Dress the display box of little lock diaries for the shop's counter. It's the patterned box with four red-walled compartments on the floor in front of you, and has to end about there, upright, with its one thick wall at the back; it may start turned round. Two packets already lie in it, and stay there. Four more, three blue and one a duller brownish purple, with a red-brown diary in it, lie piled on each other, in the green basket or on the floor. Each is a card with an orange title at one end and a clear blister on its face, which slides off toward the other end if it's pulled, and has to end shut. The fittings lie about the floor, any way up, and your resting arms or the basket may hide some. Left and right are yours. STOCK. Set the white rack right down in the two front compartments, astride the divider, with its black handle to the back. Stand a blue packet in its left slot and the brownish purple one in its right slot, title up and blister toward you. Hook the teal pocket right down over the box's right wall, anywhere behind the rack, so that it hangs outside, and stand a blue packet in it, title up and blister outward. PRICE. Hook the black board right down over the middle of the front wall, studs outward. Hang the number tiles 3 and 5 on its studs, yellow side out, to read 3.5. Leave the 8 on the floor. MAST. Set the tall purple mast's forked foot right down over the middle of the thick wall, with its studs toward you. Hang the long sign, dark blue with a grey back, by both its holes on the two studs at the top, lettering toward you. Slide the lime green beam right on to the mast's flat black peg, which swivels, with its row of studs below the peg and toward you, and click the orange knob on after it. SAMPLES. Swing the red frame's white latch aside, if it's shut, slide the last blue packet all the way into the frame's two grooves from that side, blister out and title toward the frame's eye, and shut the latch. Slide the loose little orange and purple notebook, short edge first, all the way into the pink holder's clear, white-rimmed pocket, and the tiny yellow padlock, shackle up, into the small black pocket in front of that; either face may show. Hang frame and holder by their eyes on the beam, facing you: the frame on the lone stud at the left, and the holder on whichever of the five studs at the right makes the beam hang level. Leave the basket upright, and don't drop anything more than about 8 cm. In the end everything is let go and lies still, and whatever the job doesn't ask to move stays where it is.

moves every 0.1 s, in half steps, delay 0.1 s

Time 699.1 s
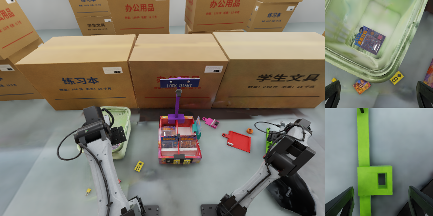C547 R675697363517594529589498454071 L434640330486589543594498535095

R489538497494500506500
R489536497494500506500
R490526499496500504500
R496512499
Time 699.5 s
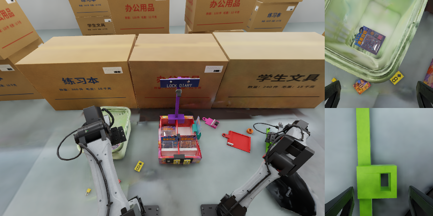C547 R673702363515595527589499455071 L434640330486589543594498535095

hold
R503494500
R501496499
R501496499
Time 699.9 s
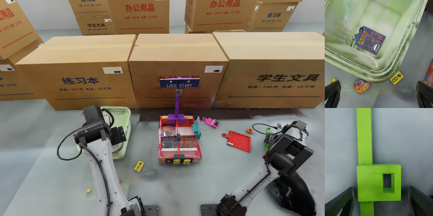C547 R673702363515595527589499455071 L434640330486589543594498535095

R501496499
R501494499
R501494499
R500496500
R501496499
R500496500
R500496500
R500496500
R501496499
R501496499
R500496500
R499496501
R492500494496500504465
R483504486494500508465
R499468496499500501482
R513432507503500494490
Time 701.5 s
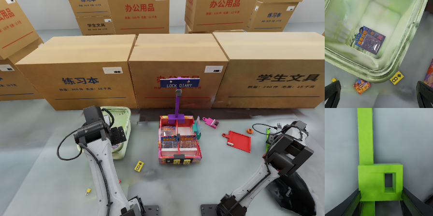C547 R673702363514595526589499455047 L434640330486589543594498535095

R514406523510494482490
R517390534517490469490
R492392534518480462490
R475392540518472456490
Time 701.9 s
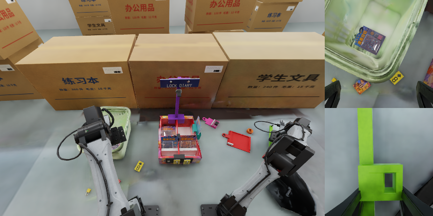C547 R673693364520593530590494456048 L434640330486589543594498535095

R458398542518466450490
R453400544518464448490
R448404538518464448490
R446400537518462448490
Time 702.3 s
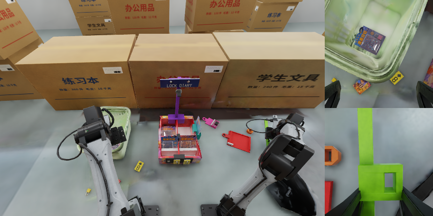C547 R661683367530587538594480471048 L434640330486589543594498535095

R445404533518464450490
R443408531518466453490
R453420527517472460490
R452426526517474463490
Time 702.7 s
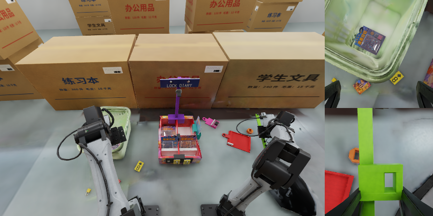C547 R648673369537580548593465487048 L434640330486589543594498535095

R446428523517472463490
R443432520514474466490
R438428520514472466490
R438424520517472466490
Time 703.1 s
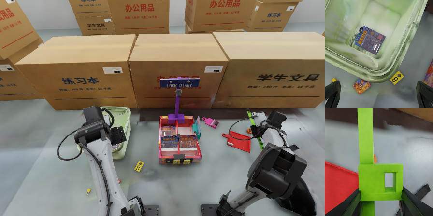C547 R636668370539573556589455498048 L434640330486589543594498535095

R436430516516472467490
R432432514516472467490
R431434516516472467490
R429438514516472470490
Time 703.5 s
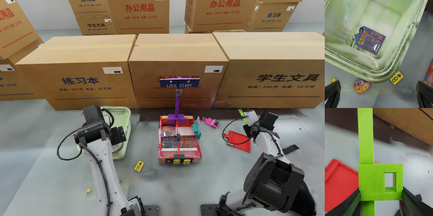C547 R623662370538567564583445509048 L434640330486589543594498535095

R429436514517472472490
R428436513518472470490
R429438511517472472490
R426438511520472472490
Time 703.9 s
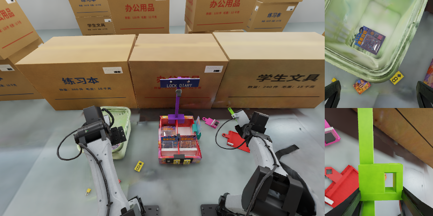C547 R609657370533561572574436519048 L434640330486589543594498535095

R426436511520472472490
R428440510518472473490
R428438510520472475490
R425438510521472476490
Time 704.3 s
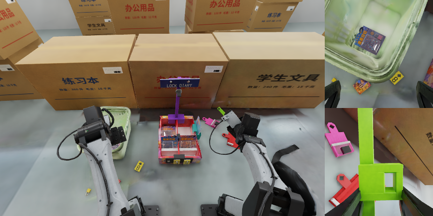C547 R596652370527554580564428527048 L434640330486589543594498535095

R429442509521472476490
R426440509521472476490
R425438510524472476490
R426440509524474479490
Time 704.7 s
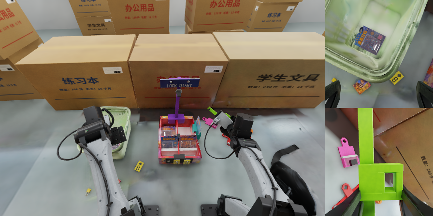C547 R582647370518548586552421533048 L434640330486589543594498535095

R425438507527472479490
R425436507527474479490
R428436507527474479490
R425434507528474480490
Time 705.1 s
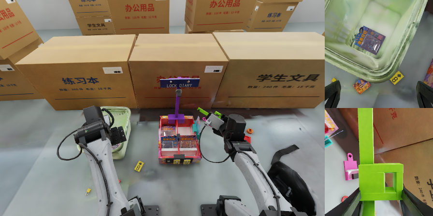C547 R569643369507541591540415535048 L434640330486589543594498535095

R425434507530474482490
R426436506531476483490
R425432507533476484490
R424428506535476484490
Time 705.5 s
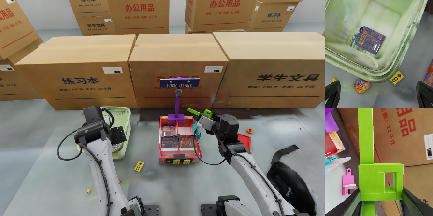C547 R556638369496533594528410533048 L434640330486589543594498535095

R426426506537476486490
R424426506537476486490
R422430504538478487490
R424434506537478489490
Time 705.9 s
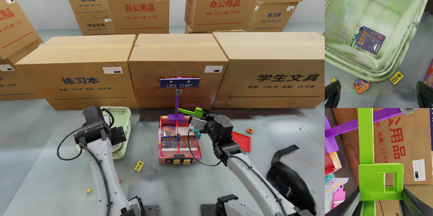C547 R542632368484523596517405525048 L434640330486589543594498535095

R422438510537480489490
R426444511535482487490
R428444510535482487490
R455446509530490493490
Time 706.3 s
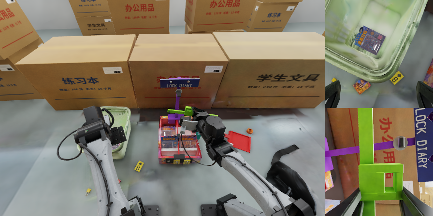C547 R529630368472514595507402517048 L434640330486589543594498535095

R465446513530492496490
R467446516530494496490
R462448518528492497490
R465448516527492499490
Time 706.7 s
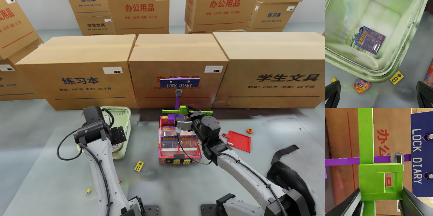C547 R524630369468510594502401511048 L434640330486589543594498535095

R476442510525496500490
R486438514523498503490
R490440518521498504490
R494444523520500506490
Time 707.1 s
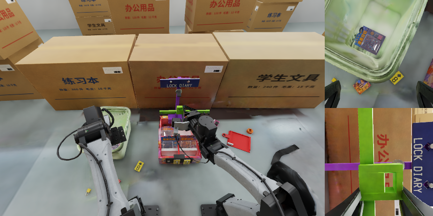C547 R522629371467508594500400508048 L434640330486589543594498535095

R496450524517500506490
R497450523517500506490
R499446521517500506490
R500446517517500506490
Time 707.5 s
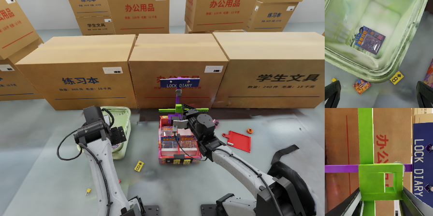C547 R521629373467508594500400508048 L434640330486589543594498535095

R501448513517500506490
R499450510517500506490
R500452508517500506490
R500452508516500504490
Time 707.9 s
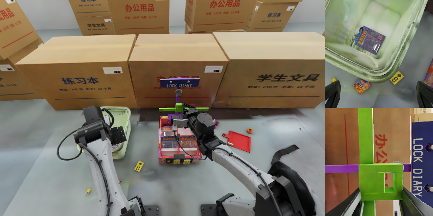C547 R521629373467507594500400508048 L434640330486589543594498535095

R500454508516500504490
R500458508513498504490
R500472506510498504490
R500486503
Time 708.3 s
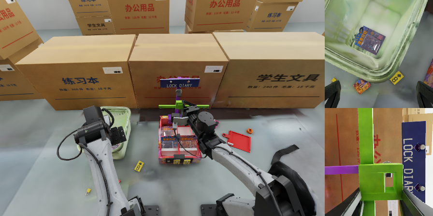C547 R521623375467501594502400501048 L434640330486589543594498535095

hold
hold
R500504500
R500504500
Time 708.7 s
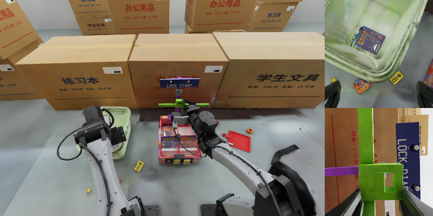C547 R521622375466499594503400500048 L434640330486589543594498535095

R500504500
R500504500
R500504500
hold
R500504500
R500504500
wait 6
R501504513
R501504524500502500490
R503502525
R503492523
R504482518506500503490
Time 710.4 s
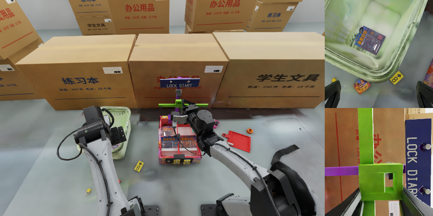C547 R521626378468503595501400504048 L434640330486589543594498535095

R503476520508500503490
R501478516508500503490
R500480514507500501490
R500480514506498503490
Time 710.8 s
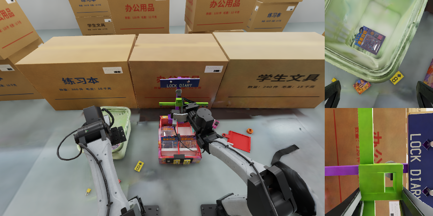C547 R521626381468503595501400503048 L434640330486589543594498535095

R500478514507498501490
R501482510506498503490
R499484504506498503490
R499484501506498503490
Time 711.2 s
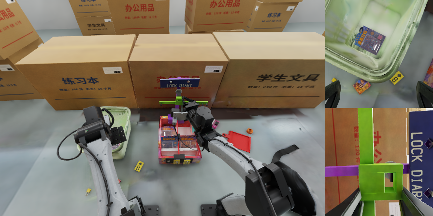C547 R521626383468503595501400503048 L434640330486589543594498535095

R499482501506500503490
R499482501506500503490
R499482501506500503490
R500484500506500503490
R500488500
R500494500
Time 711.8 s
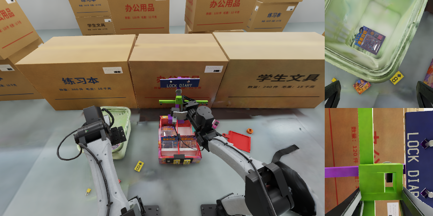C547 R521624383468500595502400501048 L434640330486589543594498535095

hold
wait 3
R499500504
R500500508
R499500513
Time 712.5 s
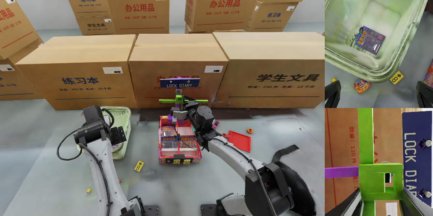C547 R521623383468499595503400500048 L434640330486589543594498535095

R500500514
R500502514
R501502513
R503502514
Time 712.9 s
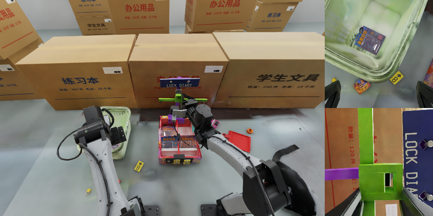C547 R521623385468499595503400500048 L434640330486589543594498535095

R503500514
R501500510
R501500504
hold
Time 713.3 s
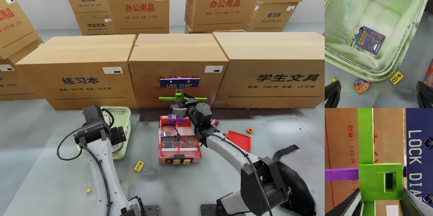C547 R521623387468500595503400500048 L434640330486589543594498535095

hold
R501500507500498500490
R499500513
R499500513
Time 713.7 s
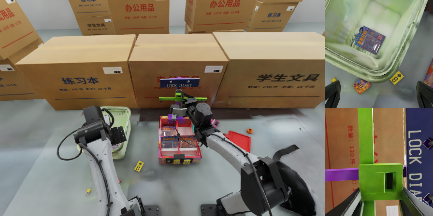C547 R521623388468500595502400500048 L434640330486589543594498535095

R497500514500498500490
R500500514
R500502514
R500502514
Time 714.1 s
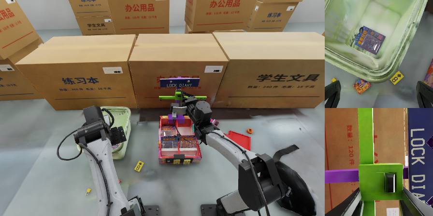C547 R521623390467500594502400501048 L434640330486589543594498535095

R497500514
R497500514
R499502516
R499502516
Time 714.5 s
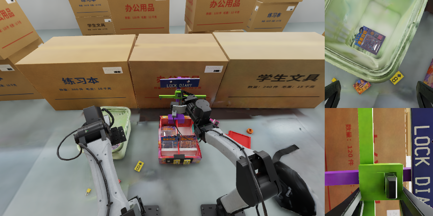C547 R521623393467500594502400500048 L434640330486589543594498535095

R500502514
R500502514
R500502514
R500502514
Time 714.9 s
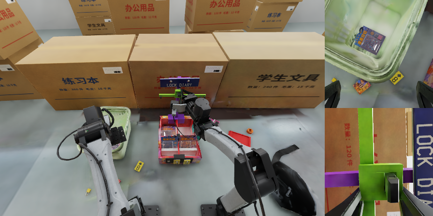C547 R521623395467499594503400500048 L434640330486589543594498535095

R501502510
R500502506
hold
hold
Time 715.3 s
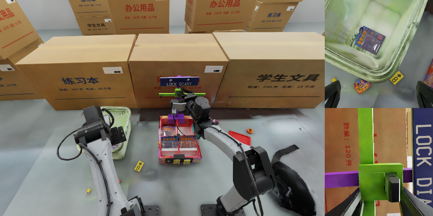C547 R521623396467499594503400500048 L434640330486589543594498535095

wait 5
R500500500
hold
hold
hold
R499502496
R497502489500504500490
R497502489
R499504490
R503504492500504500514
R503504492500504500512
R508504475500502500508
R511506460
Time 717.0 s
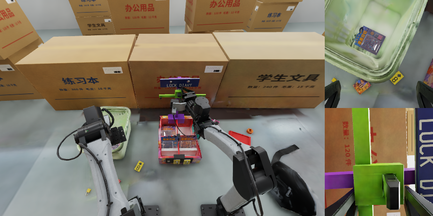C547 R521623396468499595503400500059 L434640330486589543594498535095

R515506450
R511498460
R510496465
R508504469
